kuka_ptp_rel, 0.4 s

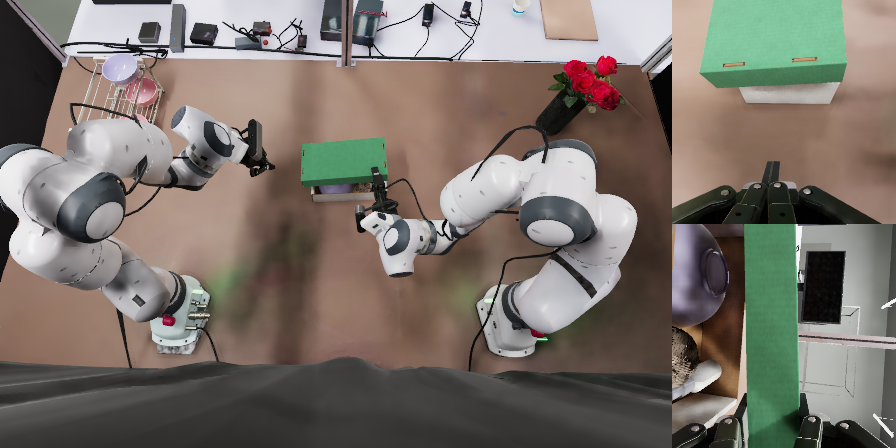R joints 35 25 32 -142 -125 99 63, 391 -95 151, 97 19 -16, 14 11 98, 40. L joints -40 2 12 -145 -66 150 115, 423 253 131, 4 -53 -85, -100 -8 0, 0. Camera -147 4 1219, 32 2 -95, 3 -100 -1

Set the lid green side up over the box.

R: PTP_REL {A1 0.68, A2 3.90, A3 -0.93, A4 1.11, A5 -1.50, A6 -2.33, A7 1.23}
R: GRIP(0.2)
L: GRIP(0.0)
